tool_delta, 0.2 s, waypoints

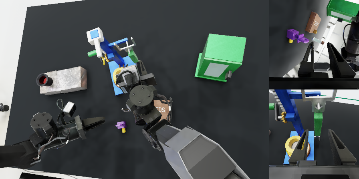R -131 542 183, -23 30 92, 97 1 24, 39. L -258 590 4, 83 44 33, 33 -88 35, 26. Camera 703, -23 96 18, 97 23 0

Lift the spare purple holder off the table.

R500500500500500500501 L498490506503497468499
